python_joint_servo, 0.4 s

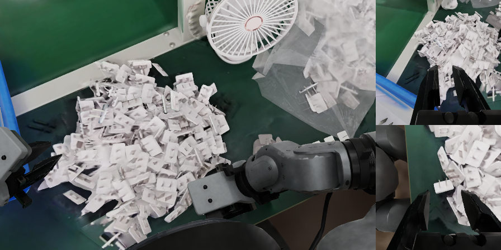R joints -34 -60 59 -46 29 53 22, 133 -54 42, 0 52 -86, 100 -1 -1, 47. L joints -17 64 -2 -12 -28 32 -59, 277 154 123, 33 -72 -62, -91 -43 1, 21. Camera 96 1 737, 24 -9 -97, -35 -94 0
right.servo_j([-0.588, -1.047, 1.023, -0.804, 0.510, 0.918, 0.378])
right.gripper.move(0.047)
left.servo_j([-0.291, 1.112, -0.038, -0.209, -0.488, 0.559, -1.036])
left.gripper.move(0.021)

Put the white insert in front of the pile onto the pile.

right.servo_j([-0.589, -1.005, 1.065, -0.757, 0.479, 0.894, 0.367])
left.gripper.move(0.020)
